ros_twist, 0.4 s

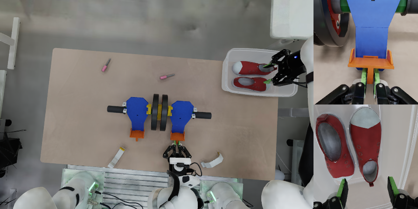R 651 -459 132, -15 21 -97, -99 2 16, 67. L 315 -98 43, 82 -1 -58, -1 -100 1, 9. Camera 448 11 819, 5 0 -100, 8 -100 0

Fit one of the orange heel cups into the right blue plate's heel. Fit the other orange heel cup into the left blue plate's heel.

right_twist: {linear: {x: 0.000, y: 0.000, z: 0.000}, angular: {x: 0.00, y: 0.00, z: 0.00}}
right_gripper: {position: 0.066}
left_twist: {linear: {x: 0.002, y: -0.004, z: 0.002}, angular: {x: -0.01, y: -0.01, z: 0.00}}
left_gripper: {position: 0.023}
